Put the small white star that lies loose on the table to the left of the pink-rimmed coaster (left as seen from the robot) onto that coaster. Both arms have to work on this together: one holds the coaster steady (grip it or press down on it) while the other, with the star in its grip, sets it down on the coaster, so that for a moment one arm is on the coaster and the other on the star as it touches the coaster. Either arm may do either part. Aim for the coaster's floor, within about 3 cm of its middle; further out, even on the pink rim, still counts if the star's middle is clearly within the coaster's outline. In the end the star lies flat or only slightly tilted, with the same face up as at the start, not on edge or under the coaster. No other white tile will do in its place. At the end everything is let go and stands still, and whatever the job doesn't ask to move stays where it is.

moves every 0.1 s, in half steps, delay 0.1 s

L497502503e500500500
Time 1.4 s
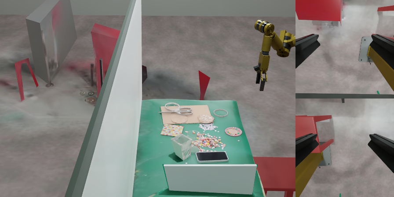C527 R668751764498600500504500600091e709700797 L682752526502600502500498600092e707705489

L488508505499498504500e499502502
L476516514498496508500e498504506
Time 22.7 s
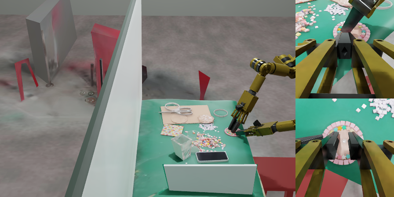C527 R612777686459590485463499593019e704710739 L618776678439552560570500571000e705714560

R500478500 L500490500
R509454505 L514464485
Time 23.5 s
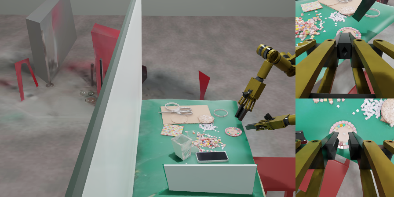C527 R620759689459590485463499593019e702709743 L628762669440552560570499571000e699713545

hold
hold
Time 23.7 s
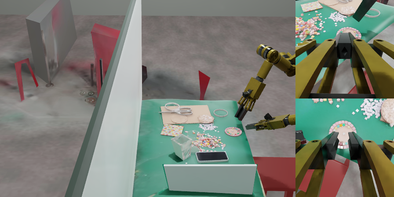C527 R620759689459590485463499593019e702709743 L628762669440552560570499571000e699713545

hold
hold
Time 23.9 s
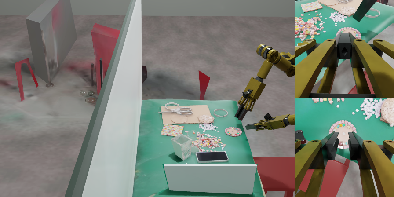C527 R620759689459590485463499593019e702709743 L628761669440552560570499571000e699713545

hold
hold
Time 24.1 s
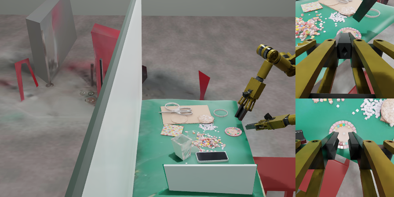C527 R620759689459590485463499593019e702709743 L628761670440552560570499571000e699713545

hold
hold
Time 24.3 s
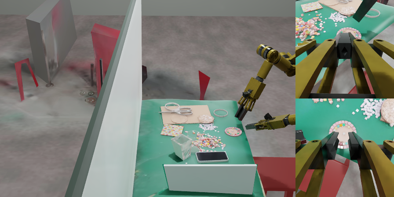C527 R620759689459590485463499593019e702709743 L628761670440552560570499571000e699713545

hold
hold
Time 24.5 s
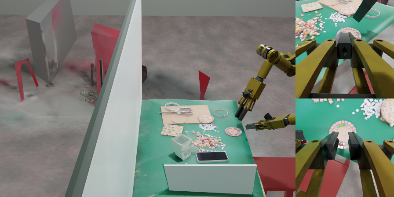C527 R620759689459590485463499593019e702709743 L628761670440552560570499571000e699713545

hold
hold
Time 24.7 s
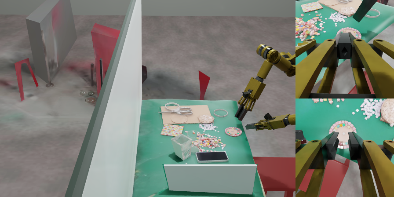C527 R620759689459590485463499593019e702709743 L628761670440552560570499571000e699713545

done
